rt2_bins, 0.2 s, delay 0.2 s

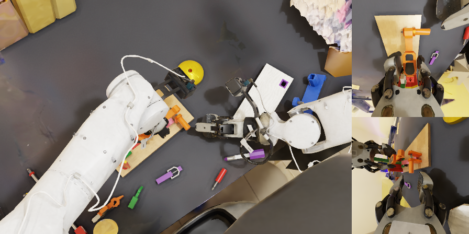R 366 -139 63, 64 69 -35, 6 -50 -87, 36. L 427 -48 94, 2 -15 -99, -99 -10 0, 37. Camera 208 46 1001, 22 -15 -96, -56 -83 0

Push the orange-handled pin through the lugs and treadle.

0 128 128 128 128 128 128 176 128 128 129 128 128 128 255
